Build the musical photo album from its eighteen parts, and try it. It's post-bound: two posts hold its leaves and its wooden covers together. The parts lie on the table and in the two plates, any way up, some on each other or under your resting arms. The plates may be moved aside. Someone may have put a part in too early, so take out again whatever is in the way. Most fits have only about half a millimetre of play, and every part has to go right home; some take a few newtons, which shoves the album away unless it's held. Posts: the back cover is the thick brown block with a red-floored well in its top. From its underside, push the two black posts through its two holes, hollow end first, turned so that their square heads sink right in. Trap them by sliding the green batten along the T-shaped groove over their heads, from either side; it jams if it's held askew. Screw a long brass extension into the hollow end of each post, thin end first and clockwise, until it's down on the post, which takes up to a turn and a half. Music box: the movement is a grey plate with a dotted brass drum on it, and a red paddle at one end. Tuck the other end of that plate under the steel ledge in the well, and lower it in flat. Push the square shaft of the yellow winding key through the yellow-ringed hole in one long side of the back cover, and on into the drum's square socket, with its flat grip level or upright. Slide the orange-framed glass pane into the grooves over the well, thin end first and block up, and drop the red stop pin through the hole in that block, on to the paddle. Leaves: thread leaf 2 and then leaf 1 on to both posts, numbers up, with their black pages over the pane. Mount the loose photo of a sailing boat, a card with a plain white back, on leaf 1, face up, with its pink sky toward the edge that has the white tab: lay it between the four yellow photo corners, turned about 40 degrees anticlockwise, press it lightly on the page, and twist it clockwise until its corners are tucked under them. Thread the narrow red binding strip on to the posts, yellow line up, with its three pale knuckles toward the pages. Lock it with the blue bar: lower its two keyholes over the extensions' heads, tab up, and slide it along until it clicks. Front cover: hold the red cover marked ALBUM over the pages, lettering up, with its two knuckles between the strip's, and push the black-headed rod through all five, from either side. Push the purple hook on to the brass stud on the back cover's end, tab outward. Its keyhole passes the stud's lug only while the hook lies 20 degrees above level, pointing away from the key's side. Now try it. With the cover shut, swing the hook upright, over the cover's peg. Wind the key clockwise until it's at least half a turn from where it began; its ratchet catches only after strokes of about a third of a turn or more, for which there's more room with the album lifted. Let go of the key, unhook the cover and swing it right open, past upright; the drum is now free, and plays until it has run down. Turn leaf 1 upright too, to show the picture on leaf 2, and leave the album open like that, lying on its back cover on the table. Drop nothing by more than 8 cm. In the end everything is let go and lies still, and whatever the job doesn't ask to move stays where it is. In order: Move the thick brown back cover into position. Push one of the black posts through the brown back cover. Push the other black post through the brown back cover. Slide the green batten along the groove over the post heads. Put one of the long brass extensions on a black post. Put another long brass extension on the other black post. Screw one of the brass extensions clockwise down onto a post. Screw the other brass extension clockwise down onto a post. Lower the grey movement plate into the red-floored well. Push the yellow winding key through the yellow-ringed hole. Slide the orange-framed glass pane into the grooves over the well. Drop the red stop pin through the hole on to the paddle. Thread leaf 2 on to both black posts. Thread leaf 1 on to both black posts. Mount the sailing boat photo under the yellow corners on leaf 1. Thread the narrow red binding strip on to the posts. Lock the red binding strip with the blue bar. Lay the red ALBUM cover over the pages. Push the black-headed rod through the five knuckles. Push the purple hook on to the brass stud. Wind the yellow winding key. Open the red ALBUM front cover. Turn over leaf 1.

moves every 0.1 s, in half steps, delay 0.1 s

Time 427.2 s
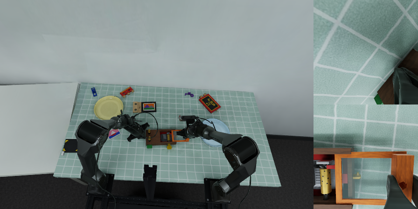C558 R553749351499597526600500505019 L492755348543590500577463552000

R488500497
R492500497
R494500496
R496500498
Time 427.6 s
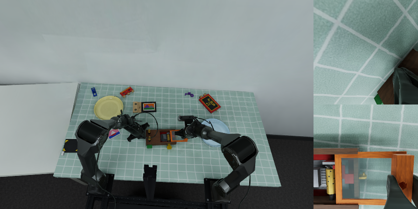C558 R551749351499597526600500505019 L492755348543590500577463552000

hold
hold
hold
hold
R490500497
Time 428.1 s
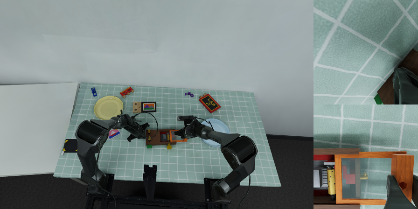C558 R550749351499597526600499505019 L492755348543590500577463552000

R478500495
R470500496
R466500498
R466500498
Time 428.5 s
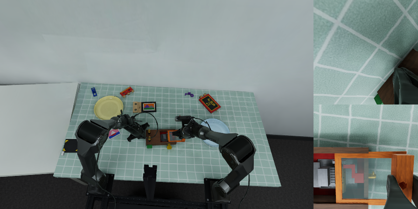C558 R547749350500596526600499505019 L492755348543590500577463552000

R466500498
R468500496
R470500496500500502490
R480500497
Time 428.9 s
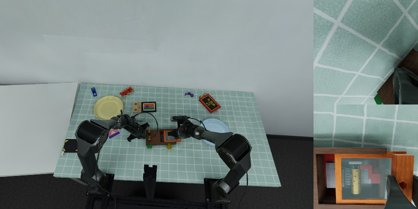C558 R541749350500596526600499505019 L492755348543590500577463552000

R482500497 L502500500
R484500499
R486500499
R488500499 L504500500
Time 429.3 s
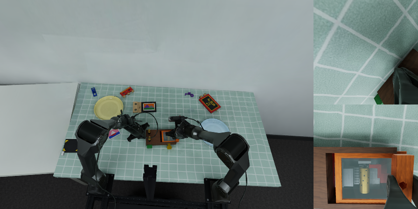C558 R538749350499596526600499506019 L492755348543590500577463552000

R490502499 L506500500
R488502499 L508498500
R488500499 L508498501
R488500499 L508498501
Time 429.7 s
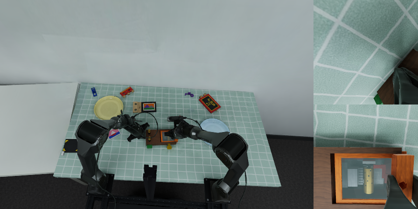C558 R537749350500596526600499506019 L492755348543590500577463553000

R488500499 L508498501
R490500499 L508498501
R492500499 L508498501
R494500498 L506498502
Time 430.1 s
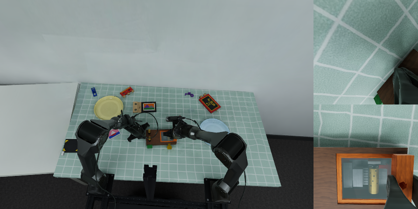C558 R535749350500596526600499505019 L492755348543590500577463553000

R496500498 L506498502
R496500498 L506498504
R496500498 L506498504
R496500498 L506498502
R496500498 L506498502
R496500498 L506498504
R496500498 L506498504
R496500498 L506498502
R496500498 L506498502
R496502498 L506498504
R496502498 L506498502
L506498502
R498500500 L502498502
R500500500 L498498502
L494500500
L492500500
R500500500500500500514 L488500499
R500500500500500500508 L484500499
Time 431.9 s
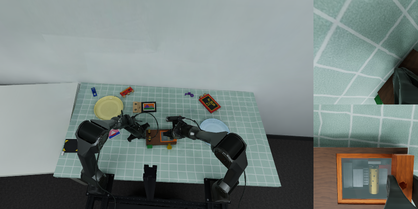C558 R535749350500597526600499505020 L492755348543590500577463551000

L482498497
R504496506 L480496497
R506472500 L478480497
R505450492 L474464496498498500500
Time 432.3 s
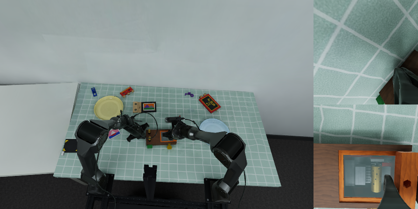C558 R534749349500597526600498507027 L491754348543590501577462551000

R507432492498510504500 L473448492498502500500
R510424493496516506500 L475440492498504500500
R512440507493528508500 L491438491504516498500
R515458517489538513500 L507438490510526497500
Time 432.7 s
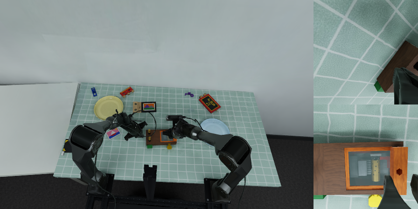C558 R534741347499597525600501501027 L489747347544590499578462550000

R518476527487546515500 L521442489514538495500
R518486529485548515500 L529444488518544495500
R518492531483548515500 L535446490518548495500
R518496529483548515500 L540448494520548495500
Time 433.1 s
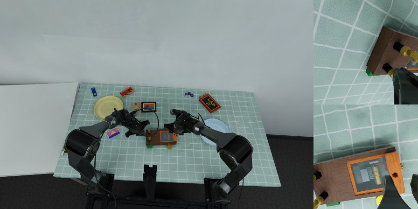C558 R535738351496598519597508479027 L493738346547588497584457533000

R518498529483548517500 L542450499520548495500
R518498531483548517500 L544452501520548495500
R518498531483548517500 L546454505520550495500
R518498533481548517500 L549460509518550497500
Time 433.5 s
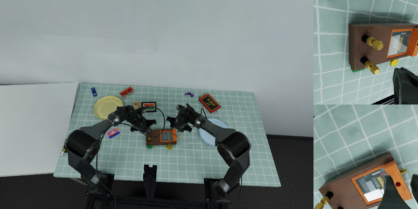C558 R537738355491599512588514454027 L502730346549587495587451505000

R518498533481548519500 L551468513518548497500
R518498533481548519500 L555472517518548497500
R518498533481548519500 L557478518516546497500
R518496535481546519500 L559480520516546499500
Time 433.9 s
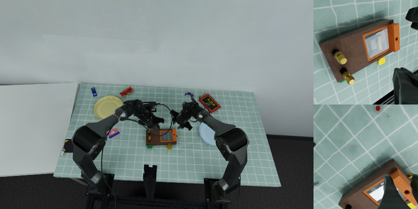C558 R538739360483598505571516431027 L512724349550586490583449478000

R520496535481546519500 L549486519514538499500
R520498537481546521500 L541492517512532499500
R522498537481546521495 L527498514510524499500
R522498539483546521495 L519500513508520501500
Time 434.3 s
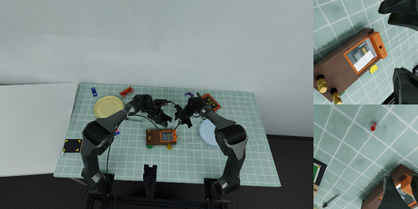C558 R540740366474596502549515414025 L522721352550586487575449458000

R524498539483546521500 L511502509506514502500
R525498541481546523500 L506500508504512502500
R527498540481544523500 L502500506502508502500
R526496536483538521500 L498500504502508502500
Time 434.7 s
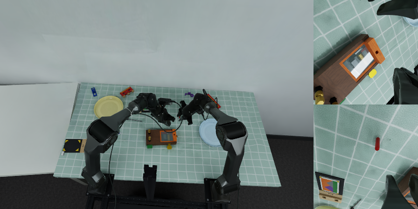C558 R543741372463593501525511404022 L525721353549586485572450452000

R522494527487530517500 L496502504502506502500
R519494521491524513500 L494502504
R517494519493520512500 L494502504
R517494517493518510500 L494500504
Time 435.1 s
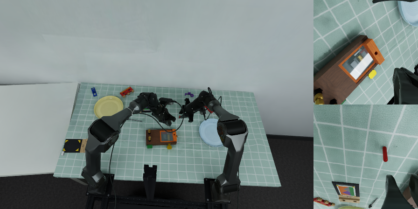C558 R545742377456590502508506400022 L526722353549586485571450450000

R513492511495512508500 L492500504
R513492511495512508500 L492502504
R513492511495512508500 L492502502
R515492511495512508500 L492502504
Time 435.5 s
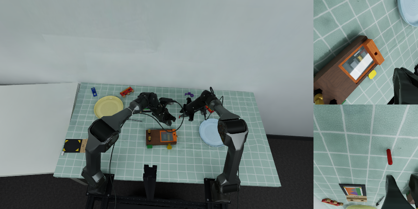C558 R546742379453588503501503400022 L526721353549586485571450450000

R515492509496510506500 L492500504
R512492507496508504500 L492500504
R510492505496506504500 L492500502
R510490503498504504500 L492502502
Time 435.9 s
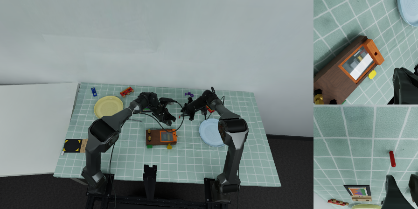C558 R547743380451587503496501400022 L526721353549586485571450450000

R510490503 L492502502
R508490501 L490502503
R508490501 L490502505
R508490501 L490502505
R508490501 L492502504
R508490501 L490502503
R508492500 L490502503
R508492500 L492502504
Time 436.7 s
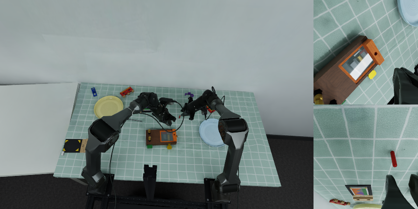C558 R547743381451587503495501400022 L526721353549586485571450450000

R506492502 L490502505
R506492500 L490502505
R506492500 L490500505
R506492500 L490502505
R504492500 L490500505
R504492500 L490500505
R504494500 L492502502
R504494502 L492502504
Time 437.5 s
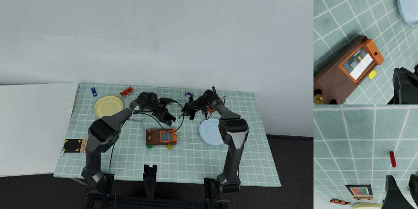C558 R548742381450587503494500400022 L526721353549586485571450450000

R504494502 L490502505
R504494502 L490502505
R502494502 L492502504
R502494502 L490502505
R502494500 L490500505
R502494500 L492500504
R502496500 L492502504
R502496500 L490502505
R502496500 L490502505
R502496500 L490500505
R502496500 L490502505
R502496500 L490502505
R500496500 L490502505
L490502505
L490502505
R490510499 L492500502
R484520499 L494500502
R482526499 L496500502
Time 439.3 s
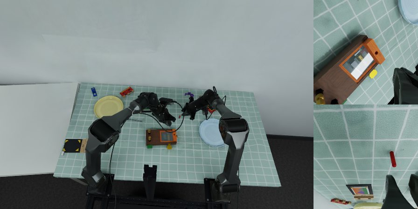C558 R548742381449586503494500400022 L526722353548586484571451449000

R482532499 L496500504
R484534499 L496500504
R486532499 L496500502
R490526499 L496500502
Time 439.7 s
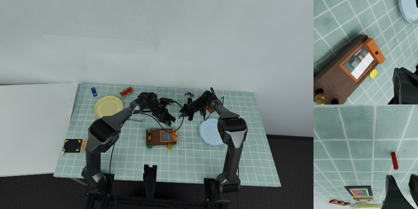C558 R546745381449586503494500400022 L526722353548586484571451449000

R490524499 L496500502
R490524499 L496500502
R492522499 L496498502
R492522499 L498500502
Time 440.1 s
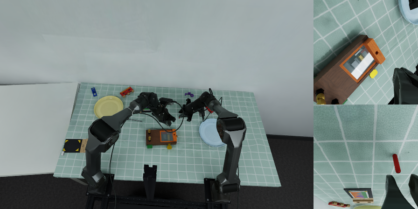C558 R544747381449586503494500400022 L526722353548586484571451449000

R494520498
R494520498
R494518498
R496516498
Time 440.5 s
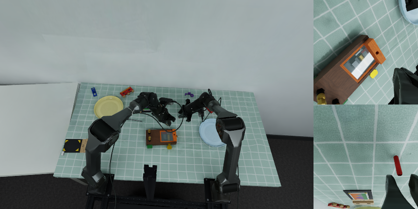C558 R544748381449586503494500400022 L526722353548586484571451449000

R496514498
R496512498
R496512498
R498512498
R498512498
R498512498
R498512498
R498512498
R498510498
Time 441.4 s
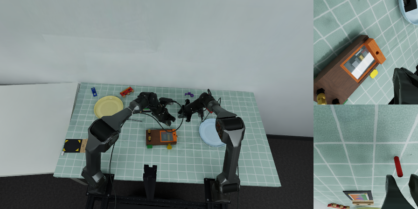C558 R543749381449586503494500400022 L526722353548586484571451449000

R498508498
hold
hold
hold
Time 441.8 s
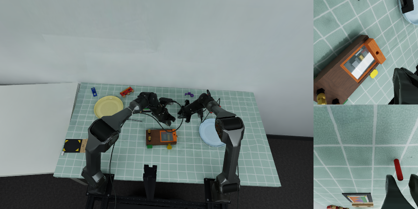C558 R543750381450586503494500400022 L526722353548586484571451449000

hold
R500500500500500500478
R500500500500500500478
R500500500500500500492
R500500500500500500494
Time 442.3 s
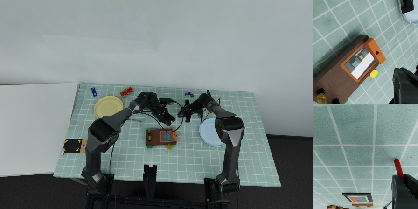C558 R543750381450586503494500400006 L526722353548586484571451449000

R500500500500500500494
R500500500500500500494
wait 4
R500478498
R502456498
R489440477
R477428453500494500494
R470436432500492500494
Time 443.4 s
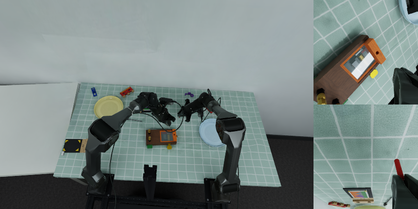C558 R542745379449586504493501400006 L526722353548586484571451449000

R469452418498490498494
R471462414498490498494
R480474443500494498494
R485476447502494498494
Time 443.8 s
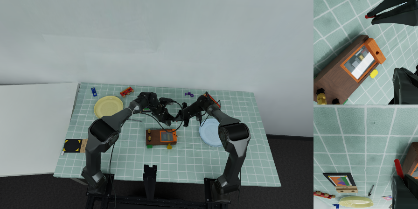C558 R536738366449586500499499400006 L526722353548586484571451449000

R486476443502494498494
R486474437502494498494
R489478457
R494482464
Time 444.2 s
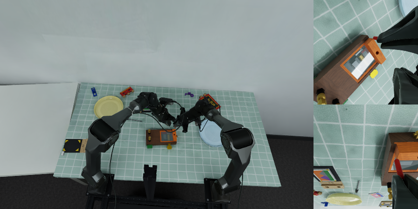C558 R533735356449586497503498400006 L526722353548586484571451449000

R498486466504498498494
R498486466
R499488476
R499492482
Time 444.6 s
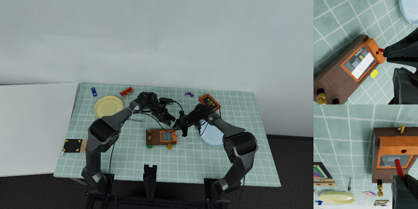C558 R532734350450586497505499400006 L526722353548586484571451449000

R501498486502498500494
R501500486
R501502492
R500504496
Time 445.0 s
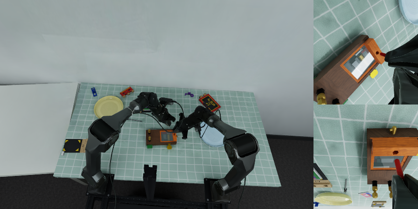C558 R532735348451587496505498400006 L526722353548586484571451449000

R498504500
R498502502
R498502502
R500502502
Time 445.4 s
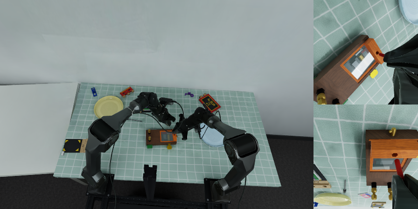C558 R532736347450587496505499400006 L526722353548586484571451449000

hold
hold
hold
hold
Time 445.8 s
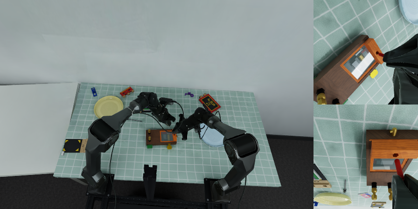C558 R532736347450587497506500400006 L526722353548586484571451449000

R500502502
R500506502
R502508500
R502508500
R502506500
R500504502
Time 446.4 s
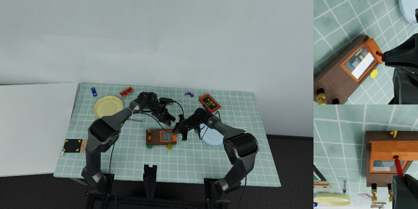C558 R532737347450587497506500400006 L526722353548586484571451449000

hold
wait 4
R502502502498500500494
hold
hold
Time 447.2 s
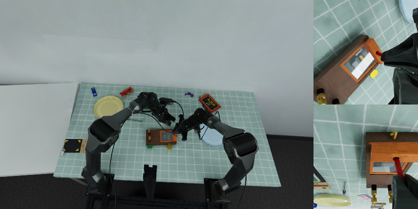C558 R532738347450587496506499400006 L526722353548586484571451449000

R502498504
R502498504
hold
hold
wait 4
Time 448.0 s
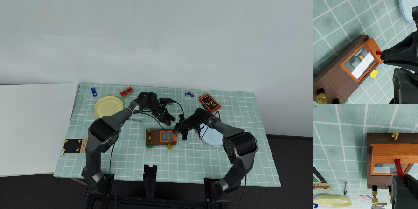C558 R533738348450587497505499400006 L526722353548586484571451449000

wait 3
R500502498
R498504498
R498506498
R498506498
R498508498
R498512498
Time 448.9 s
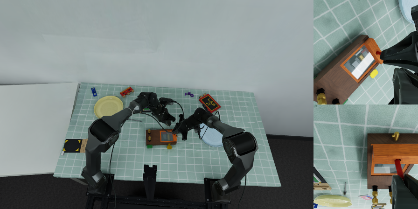C558 R532739348450587496506499400006 L526722353548586484571451449000

R498514498
R500514498
R500514498
R500516496
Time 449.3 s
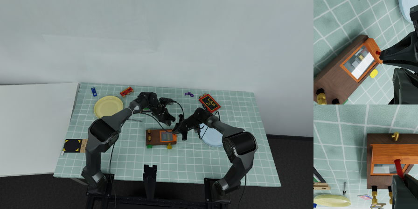C558 R532739348450586496507499400006 L526722353548586484571451449000

R500516498
R500514498
R500512498
R500508498
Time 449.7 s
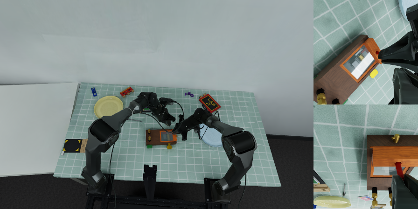C558 R532740348450586496507499400006 L526722353548586484571451449000

R500508498
R500508496
R500506496
R500504498
hold
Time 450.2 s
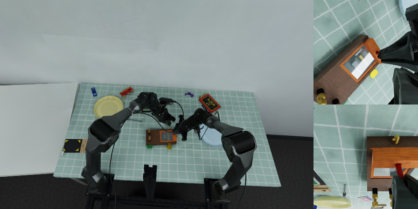C558 R532740348450586496506499400006 L526722353548586484571451449000

hold
R500504498
hold
hold
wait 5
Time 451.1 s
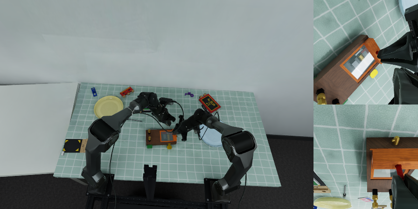C558 R532741348450587496506499400006 L526722353548586484571451449000

hold
R500504502
R502510502
R502512502
R502512500
R502508502
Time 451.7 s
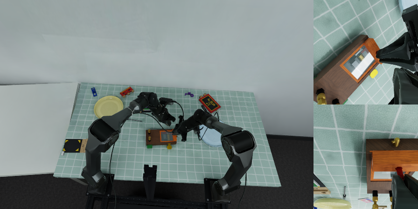C558 R532742348450587496505499400006 L526722353548586484571451449000

R502506502
R502504502
hold
hold
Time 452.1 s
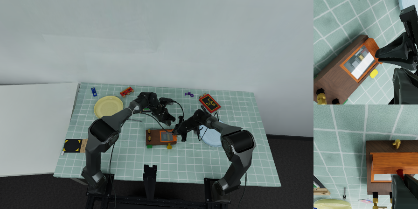C558 R532743348450586496505499400006 L526722353548586484571451449000

hold
R500502500500500498514
R500502500500500500510
R500500500500500500506
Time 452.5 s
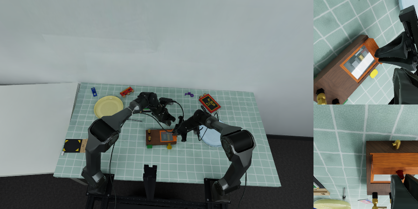C558 R532743348450587496506499400013 L526722353548586484571451449000

hold
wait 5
R508488501
R516474501
R520466503
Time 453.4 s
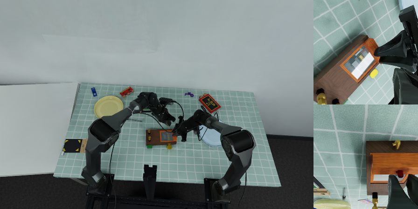C558 R533743348450586496505499400016 L526722353548586484571451449000

R520460501
R516464501
R512468501
R510474501
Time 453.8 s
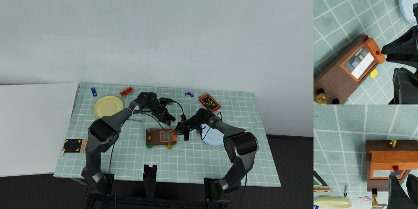C558 R535739348450586496505498400016 L526722353548586484571451449000

R508476501
R506478502
R506480502
R504482502
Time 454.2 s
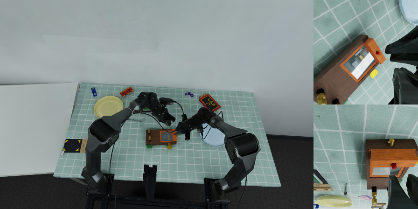C558 R536738348450586496505498400016 L526722353548586484571451449000

R504484504
R502484504
R502486502
R502486502
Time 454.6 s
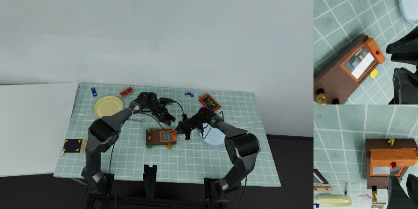C558 R536737348450586496505498400016 L526722353548586484571451449000

R502486502
R502486502
R502486502
R502486502
R502490502
R502494500
hold
